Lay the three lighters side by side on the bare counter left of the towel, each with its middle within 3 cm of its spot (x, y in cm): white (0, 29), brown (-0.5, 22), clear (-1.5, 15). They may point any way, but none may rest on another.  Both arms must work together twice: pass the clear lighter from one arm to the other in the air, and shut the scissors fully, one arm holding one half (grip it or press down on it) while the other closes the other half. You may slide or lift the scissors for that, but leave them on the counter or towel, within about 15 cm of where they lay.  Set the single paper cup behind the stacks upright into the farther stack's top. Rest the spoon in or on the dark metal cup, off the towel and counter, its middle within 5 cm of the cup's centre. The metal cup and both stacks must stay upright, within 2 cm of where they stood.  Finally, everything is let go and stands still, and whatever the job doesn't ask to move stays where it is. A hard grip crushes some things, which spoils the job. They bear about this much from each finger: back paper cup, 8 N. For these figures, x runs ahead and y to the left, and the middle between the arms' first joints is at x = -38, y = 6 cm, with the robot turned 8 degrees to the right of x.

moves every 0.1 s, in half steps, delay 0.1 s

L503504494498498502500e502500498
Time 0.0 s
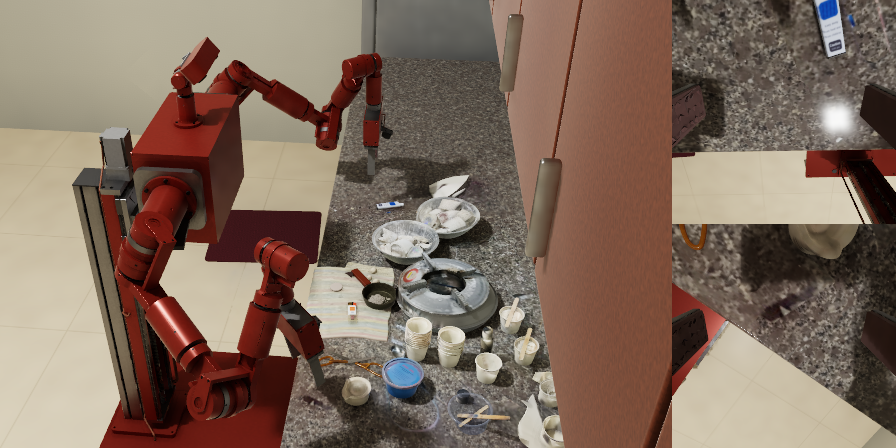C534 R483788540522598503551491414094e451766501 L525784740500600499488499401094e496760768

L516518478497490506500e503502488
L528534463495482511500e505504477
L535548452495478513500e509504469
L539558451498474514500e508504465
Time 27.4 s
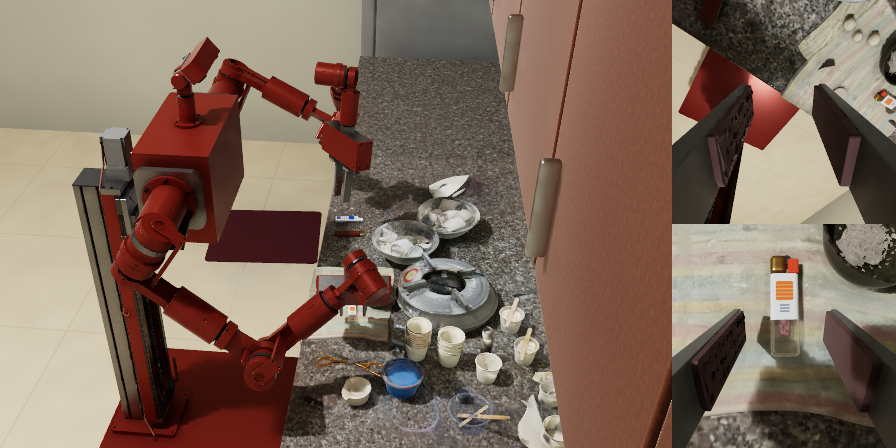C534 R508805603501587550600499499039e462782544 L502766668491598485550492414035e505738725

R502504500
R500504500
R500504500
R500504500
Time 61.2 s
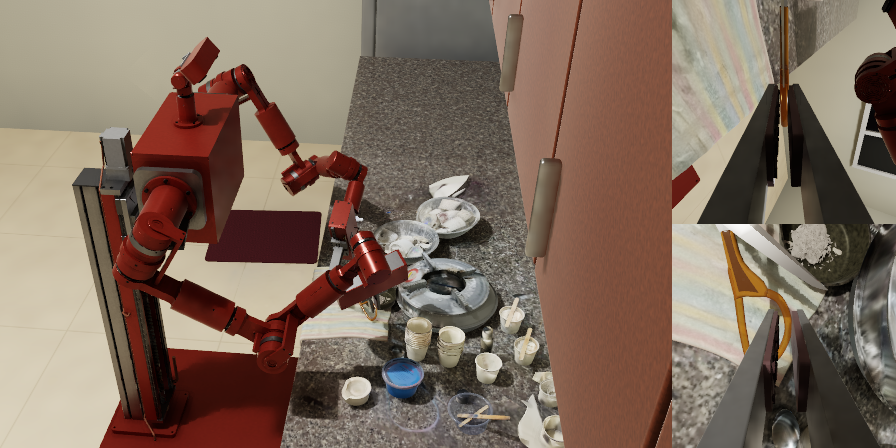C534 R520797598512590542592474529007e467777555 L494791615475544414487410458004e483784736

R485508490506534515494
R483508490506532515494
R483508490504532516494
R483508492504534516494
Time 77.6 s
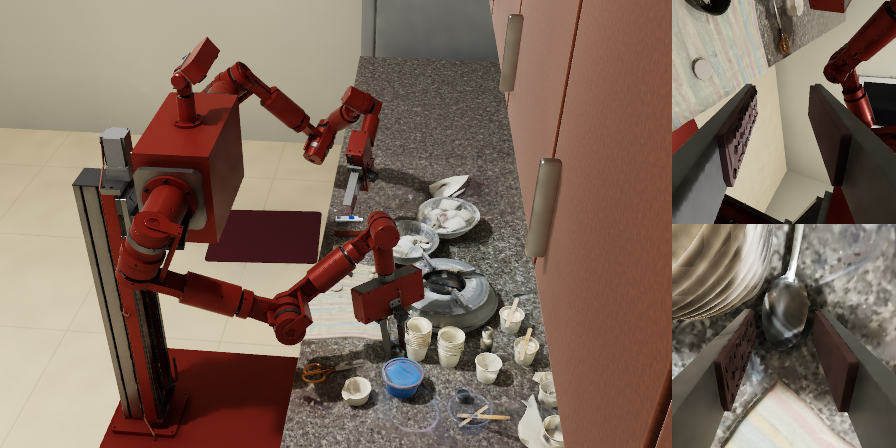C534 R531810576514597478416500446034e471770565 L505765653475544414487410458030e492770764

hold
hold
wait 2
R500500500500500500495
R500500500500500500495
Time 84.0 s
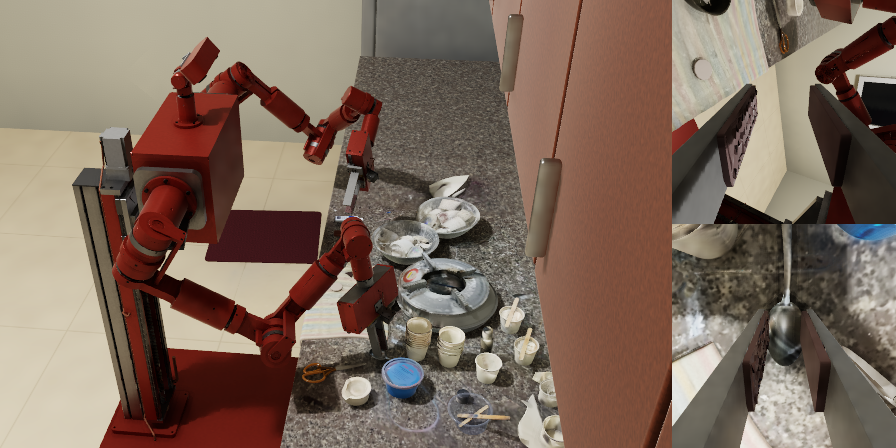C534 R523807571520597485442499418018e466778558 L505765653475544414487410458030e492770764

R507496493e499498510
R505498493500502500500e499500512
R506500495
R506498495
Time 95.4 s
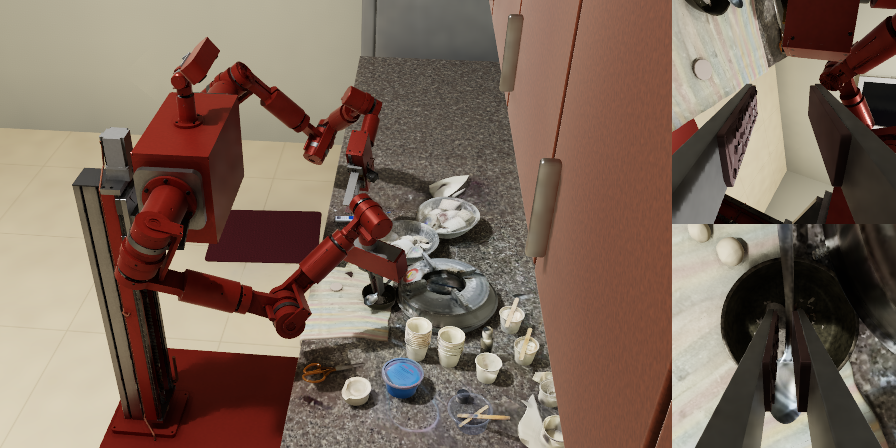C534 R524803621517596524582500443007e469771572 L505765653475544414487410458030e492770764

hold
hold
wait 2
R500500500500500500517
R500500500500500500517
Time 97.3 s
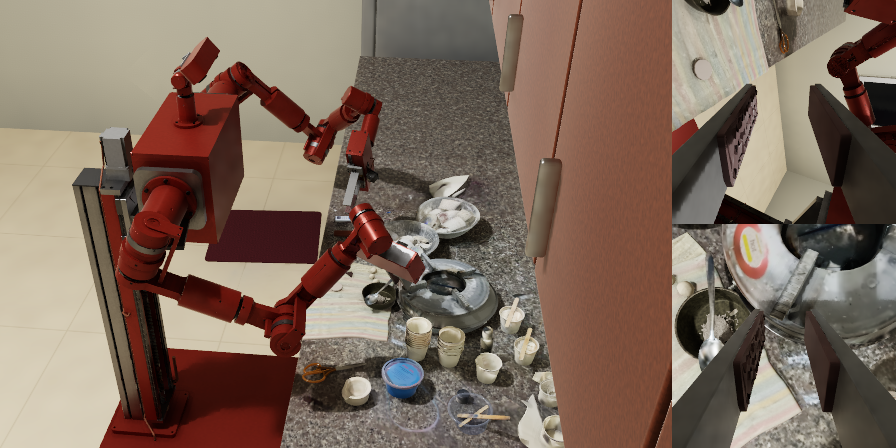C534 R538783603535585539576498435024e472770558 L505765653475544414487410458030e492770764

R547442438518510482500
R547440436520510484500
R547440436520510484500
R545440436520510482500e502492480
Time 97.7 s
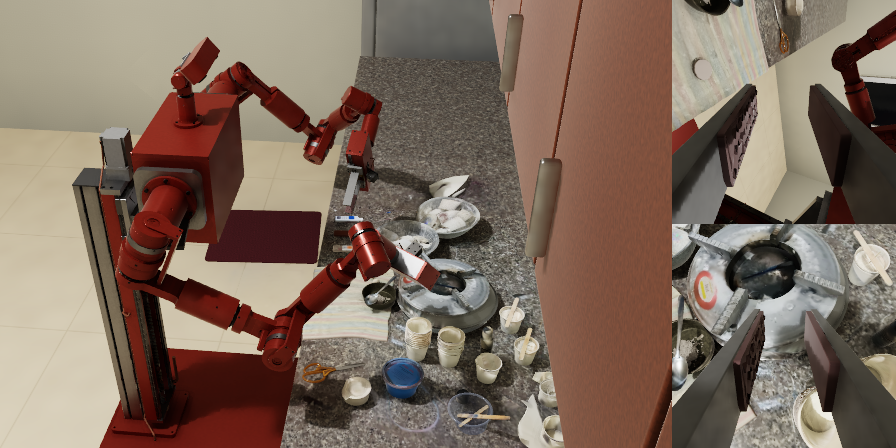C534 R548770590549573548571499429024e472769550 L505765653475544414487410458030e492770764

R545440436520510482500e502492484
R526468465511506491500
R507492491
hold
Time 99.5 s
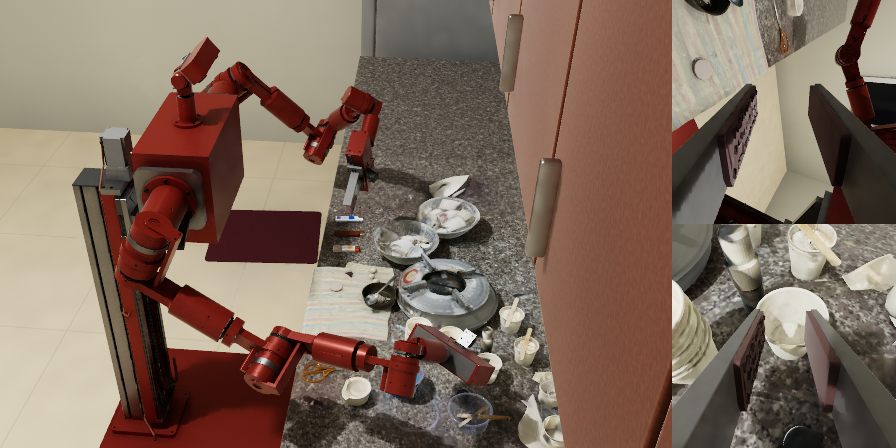C534 R575796553558562553567501426024e470768536 L505765653475544414487410458030e492770764

hold
hold
hold
R508504503498500500540
R515508504498500500540
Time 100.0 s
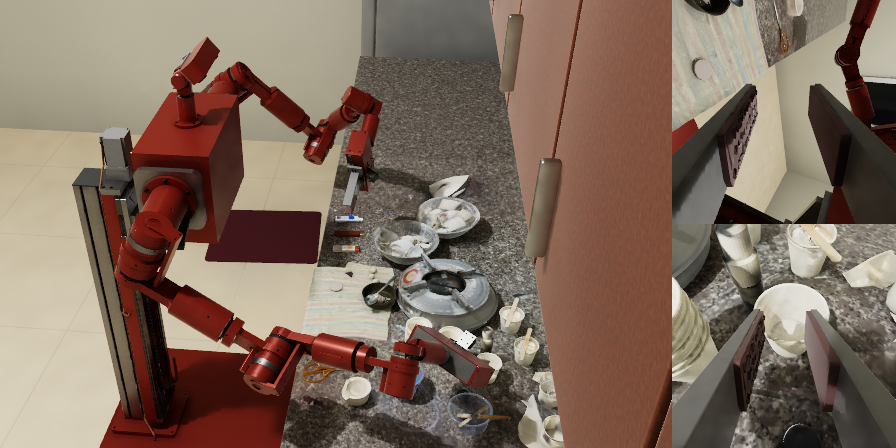C534 R576796553559561553567500426041e470768536 L505765653475544414487410458030e492770764

R513508505500500500534
R513508505500500500514
R513508505
R511506505
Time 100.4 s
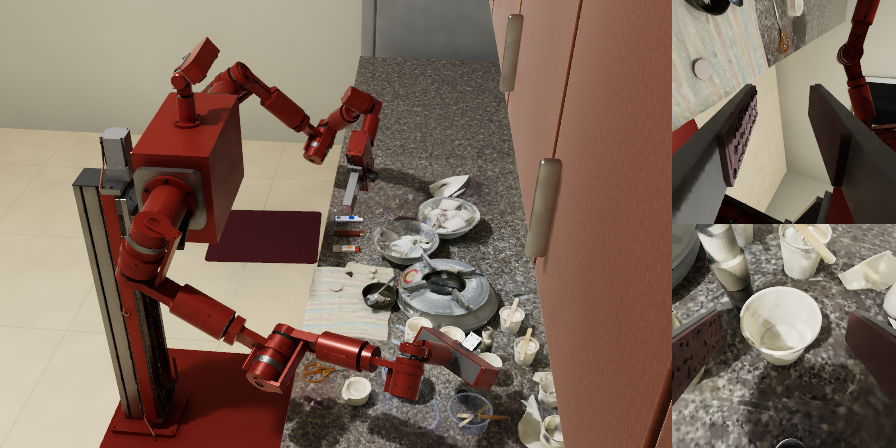C534 R578798553559562553567500426074e471766535 L505765653475544414487410458030e492770764

R507506505
R507506505
R507506505
R505504506
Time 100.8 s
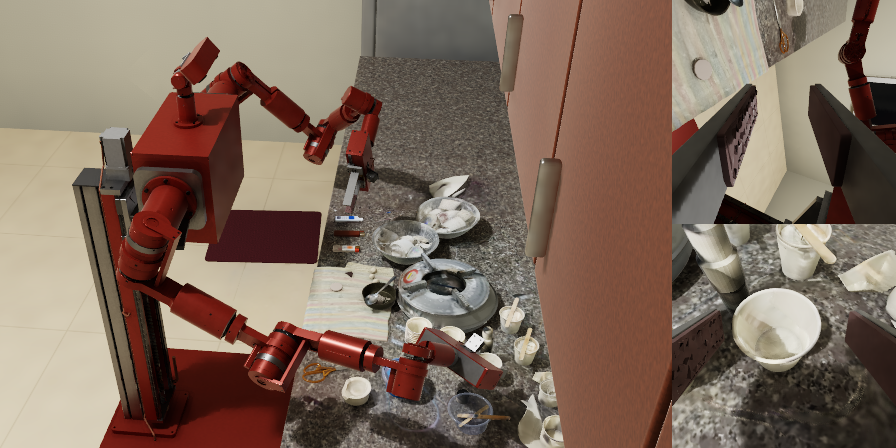C534 R580799554559562553567500426074e472765536 L505765653475544414487410458030e492770764

R504504504
R504504504
R504504504
R502504504
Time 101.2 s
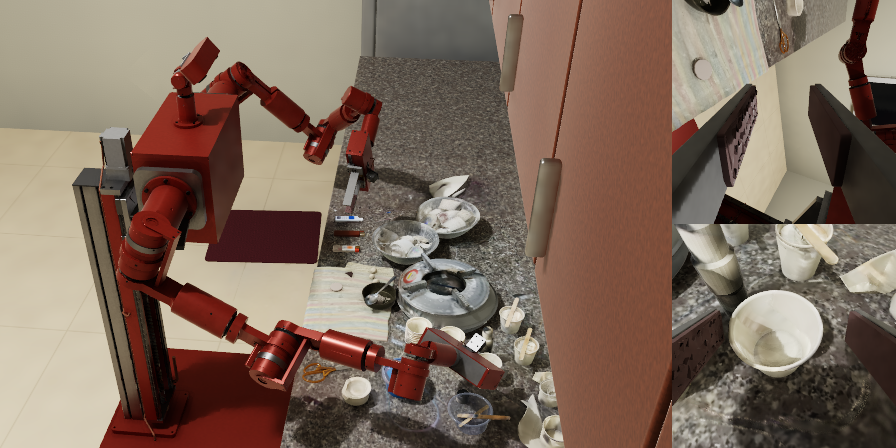C534 R581800555559562553567500426074e472764536 L505765653475544414487410458030e492770764

R502502504
R502502504
R502504502
R502504502
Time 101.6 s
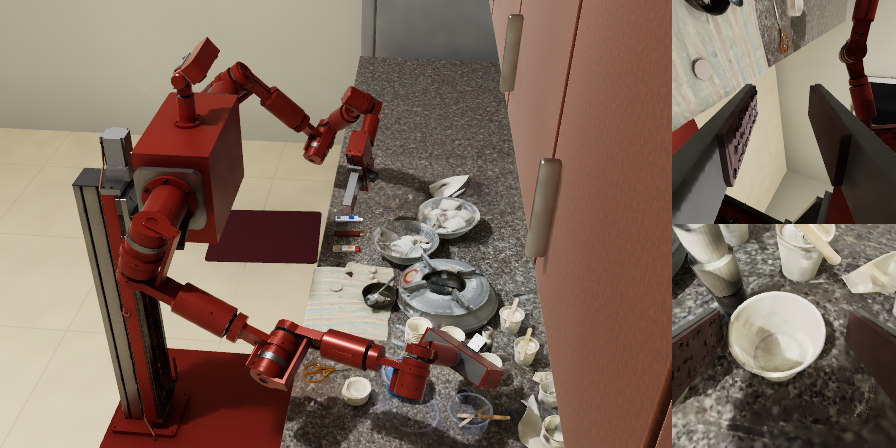C534 R581801556559562553567500426074e473764536 L505765653475544414487410458030e492770764

R502502504
R504502504
R504502502
R502502502
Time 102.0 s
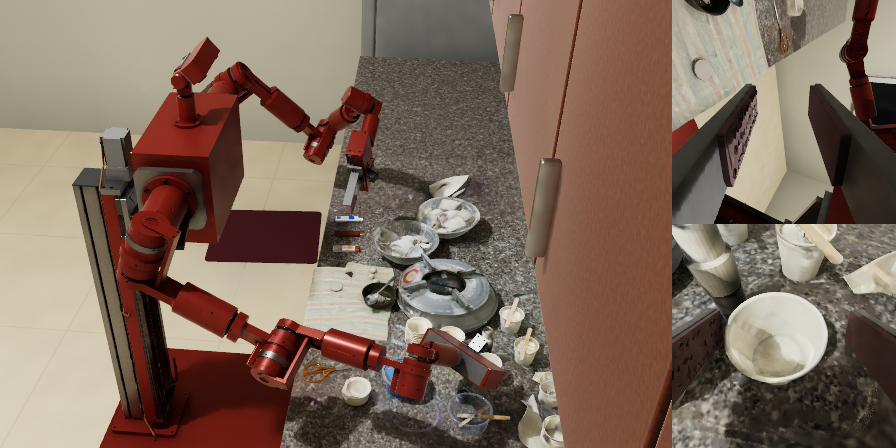C534 R582801556559562553567500426074e473763536 L505765653475544414487410458030e492770764

R502504502
R502504502
R502502502
hold
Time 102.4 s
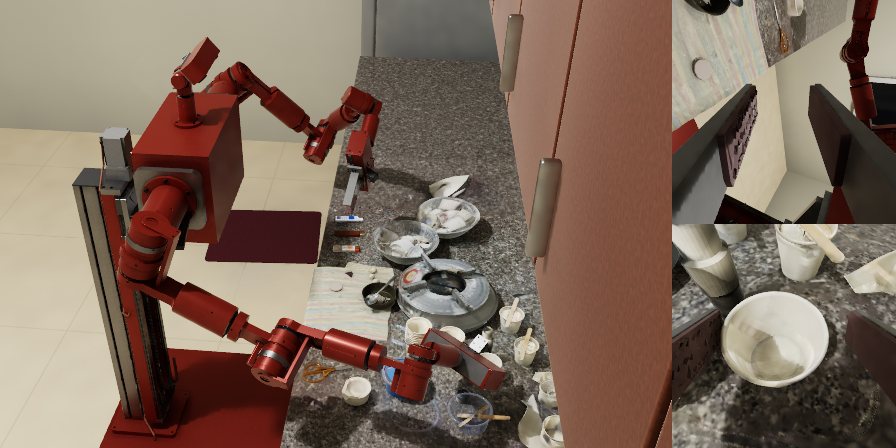C534 R582802557559562552567500426074e473763536 L505765653475544414487410458030e492770764

hold
hold
hold
R500500500500500500480
R500500502500500500480
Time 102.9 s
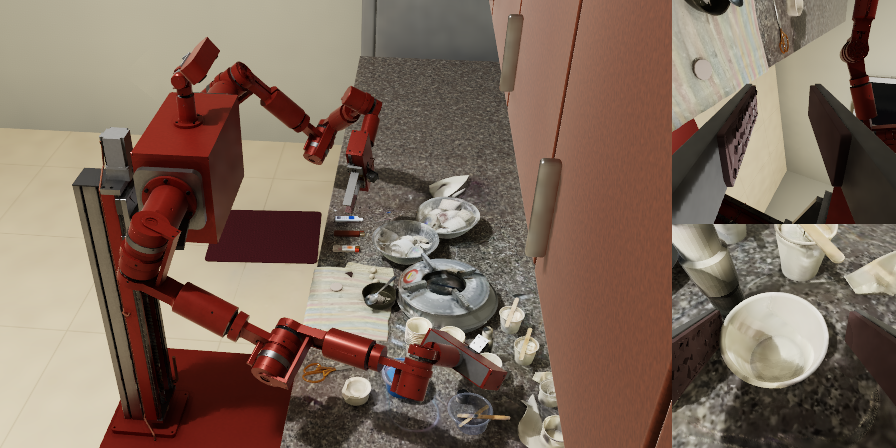C534 R582802557559562552567500426062e473763536 L505765653475544414487410458030e492770764

R500500502500500500493
hold
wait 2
R500478500
R500456500
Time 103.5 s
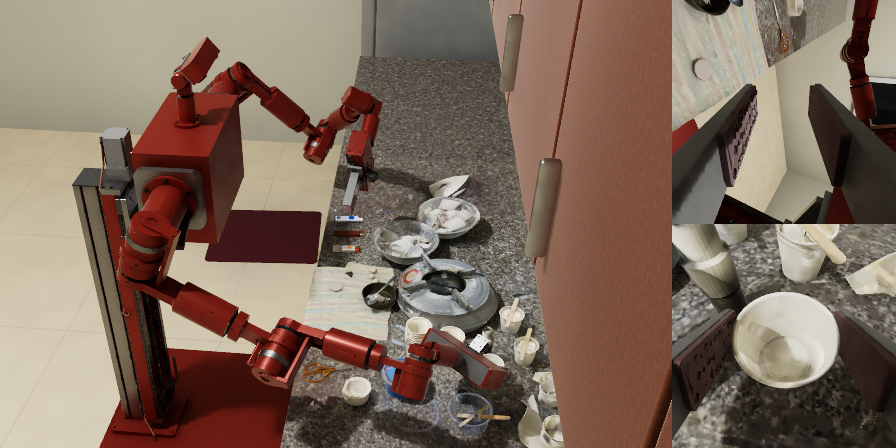C534 R582801557558562553567500426056e473763537 L505765653475544414487410458030e492770764

R483438510
R466430520
R463432526
R463432524
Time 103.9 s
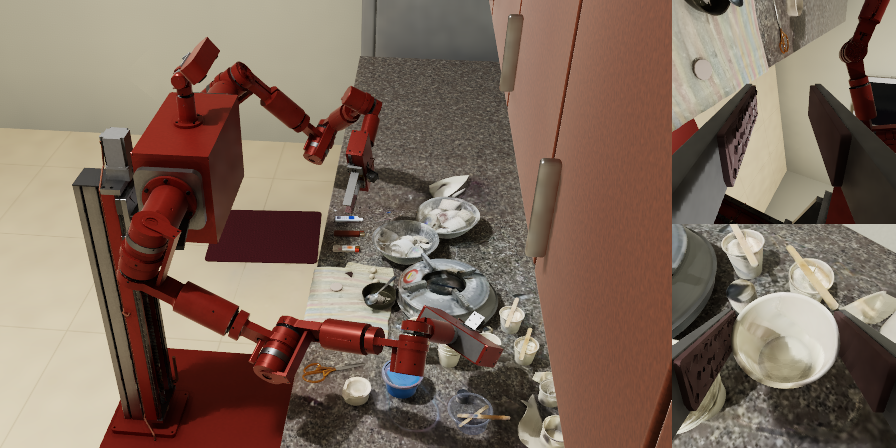C534 R577785560559562553567500426056e474764539 L505765653475544414487410458030e492770764

R463430524
R463428524
R479460514
R496492504
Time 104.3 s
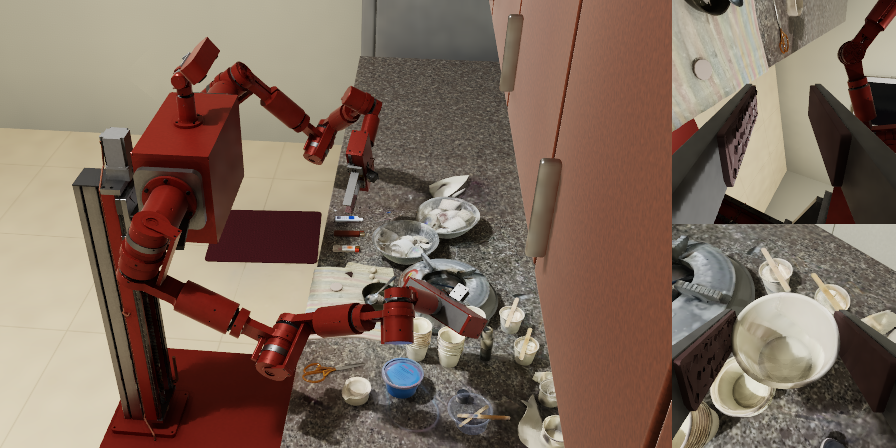C534 R571773564559562552567500426056e474765542 L505765653475544414487410458030e492770764

hold
hold
hold
R491510505e494512505
R468526518e477540511
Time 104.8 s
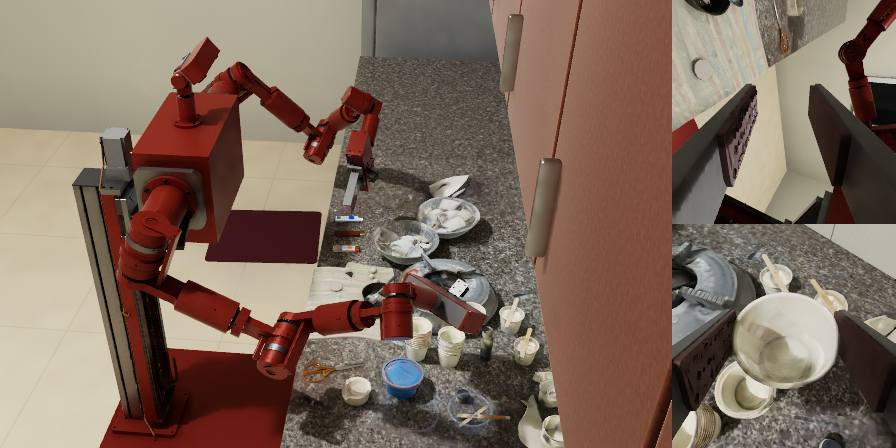C534 R570772565559561552567499426056e473765542 L505765653475544414487410458030e492770764

R451536530e463558514
R457532527e469546512
R481516512e487520506
R496504502
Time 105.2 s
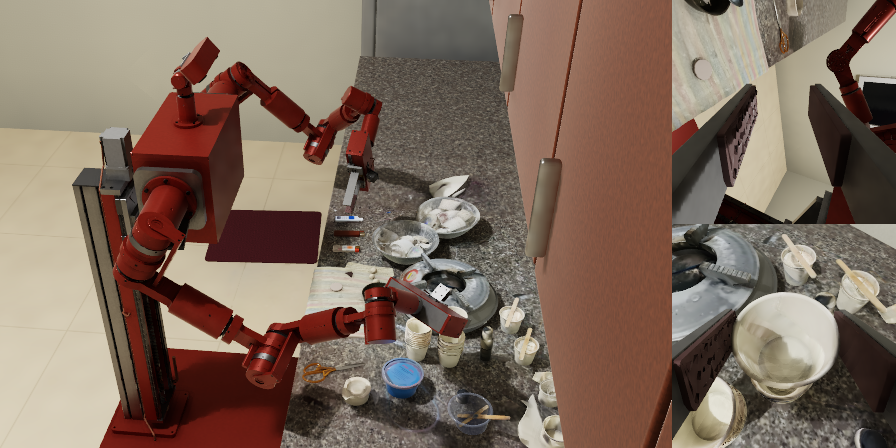C534 R562779569558562552567500426056e468774545 L505765653475544414487410458030e492770764

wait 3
R500506500
R500512500
R500514500
R500512500
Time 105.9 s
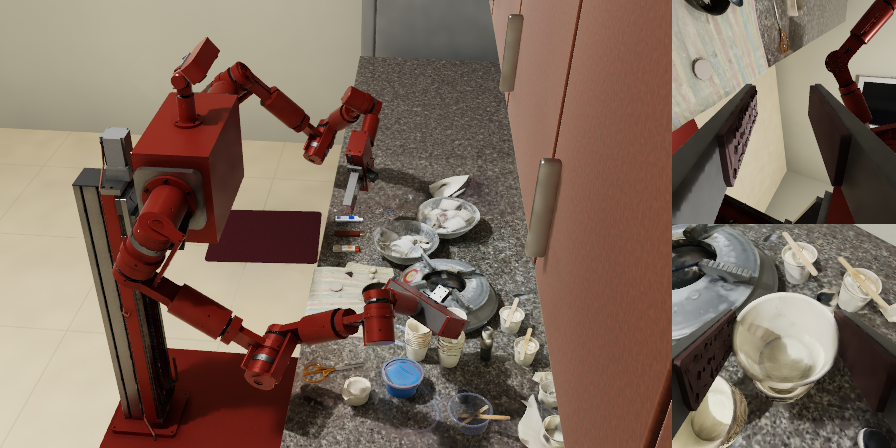C534 R562780569559562552567499426056e467775545 L505765653475544414487410458030e492770764

R500510500
R500510500
R498510500
R498508500
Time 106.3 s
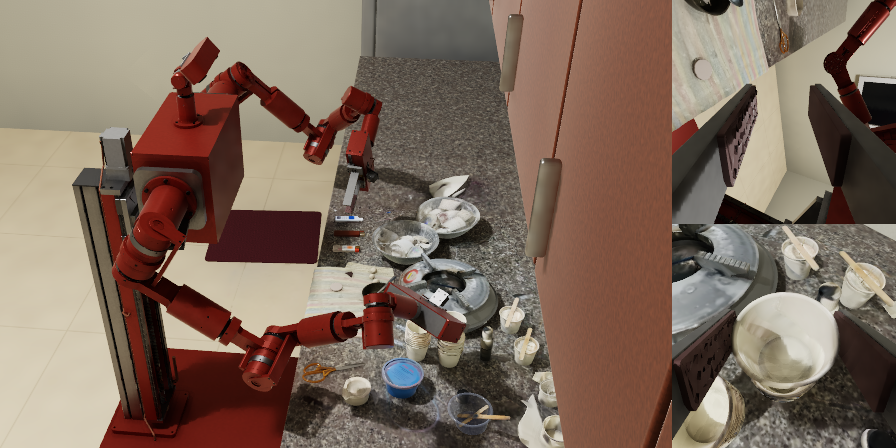C534 R562782570559562552567499426056e466776545 L505765653475544414487410458030e492770764

R500506500
R500506500
R500506500
R500506500
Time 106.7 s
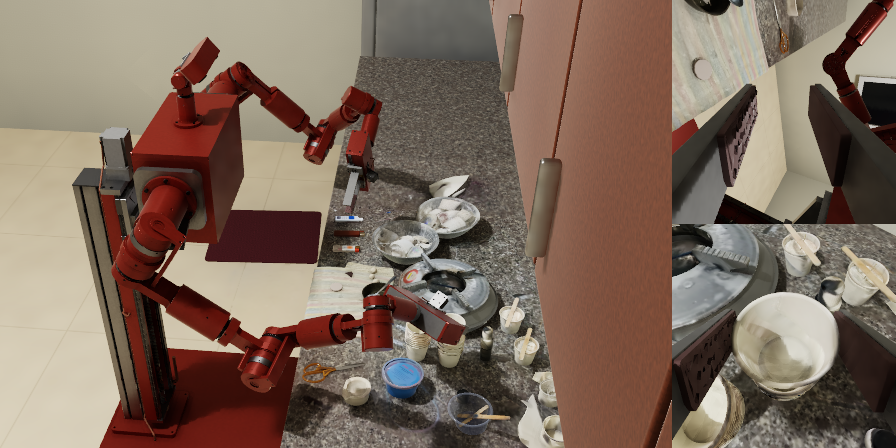C534 R562784570559562552567499426056e466777545 L505765653475544414487410458030e492770764

R500504500
R500504500
R500504500
R500504500
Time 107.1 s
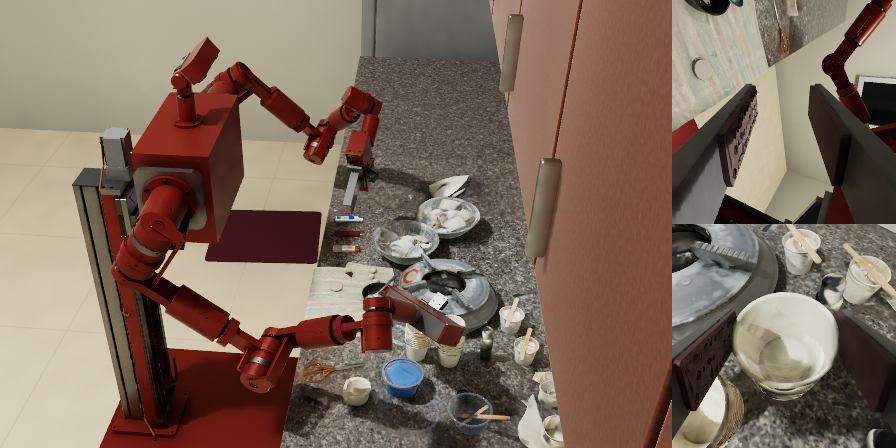C534 R562785570559562552567499426056e465777545 L505765653475544414487410458030e492770764

R500504500
R500504500
R500506500
R500506498
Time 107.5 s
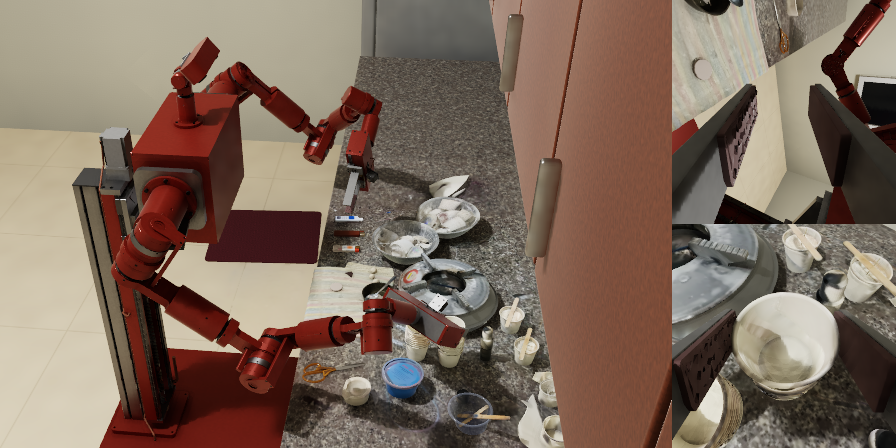C534 R562786570559562552567499426056e465778545 L505765653475544414487410458030e492770764

R500504500
R500502500
hold
hold
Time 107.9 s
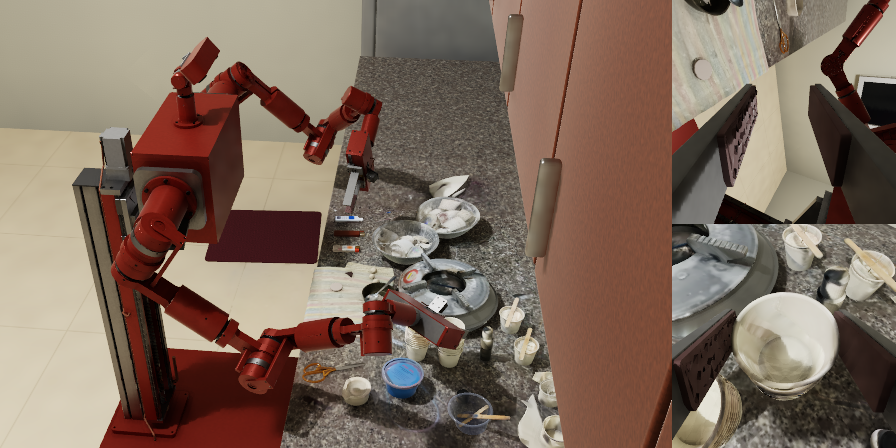C534 R562787570559562552567499426056e464778545 L505765653475544414487410458030e492770764

hold
hold
R500500500500500500514
R500500500500500500514
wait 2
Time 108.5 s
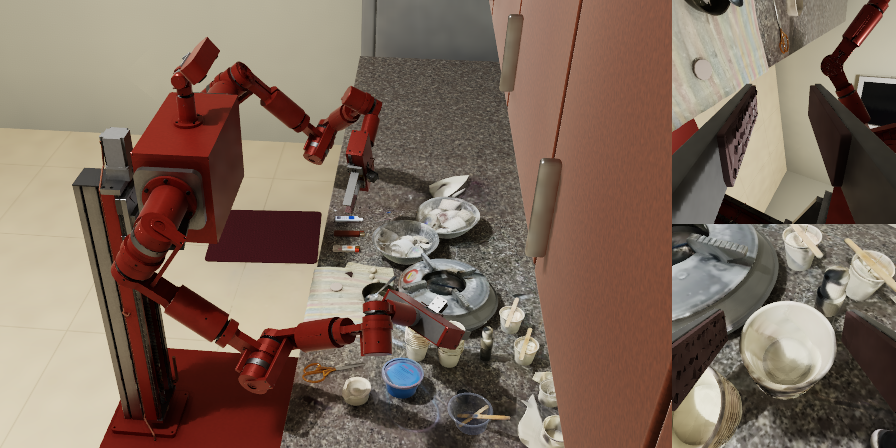C534 R562787570559562552567499426070e464778545 L505765653475544414487410458030e492770764

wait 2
R480478482
R457458463
R453452457
R455452457
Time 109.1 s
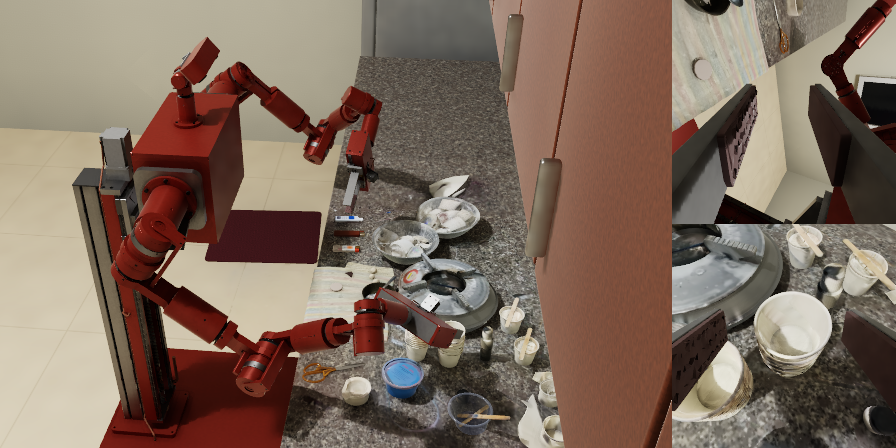C534 R556782566558562553567500426070e464778543 L505765653475544414487410458030e492770764

R475472475
R495494494
hold
hold
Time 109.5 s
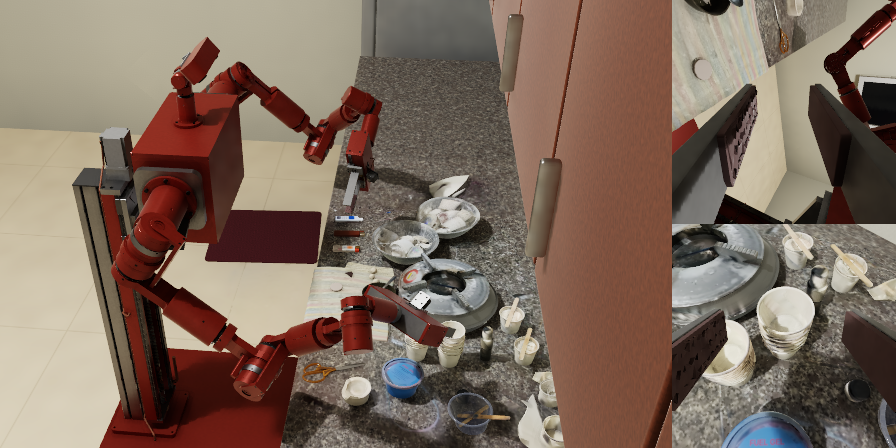C534 R551776560559562552567499426070e464777539 L505765653475544414487410458030e492770764

hold
hold
hold
hold
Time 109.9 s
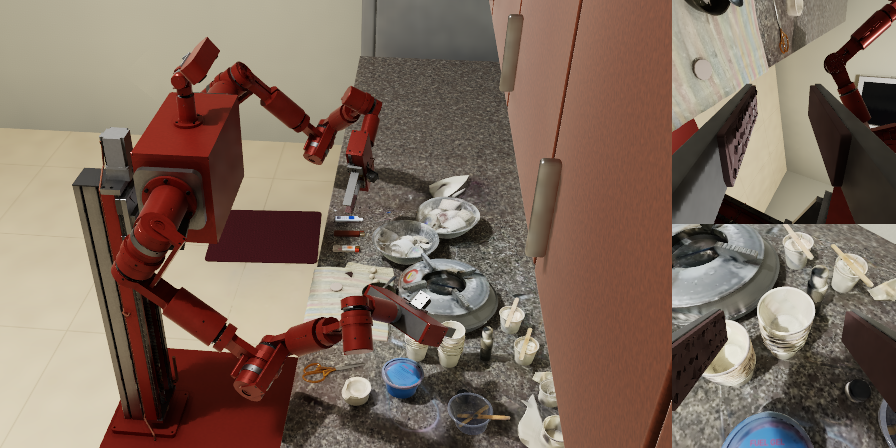C534 R551776560559562552567499426070e464777539 L505765653475544414487410458030e492770764

hold
hold
hold
hold
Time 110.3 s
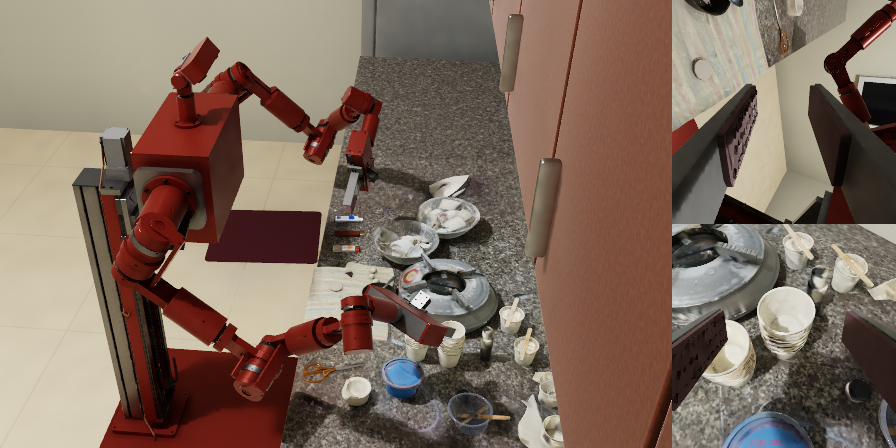C534 R551776560559562552567499426070e464777539 L505765653475544414487410458030e492770764

hold
hold
hold
hold
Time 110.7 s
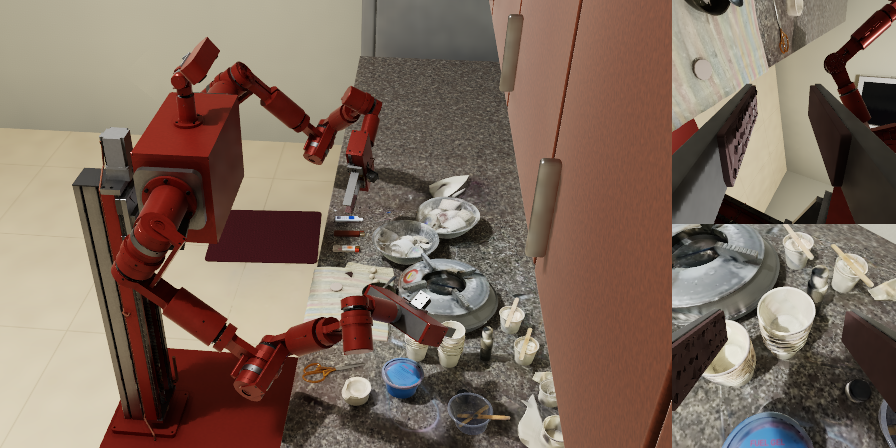C534 R551776560559562552567499426070e464777539 L505765653475544414487410458030e492770764

done
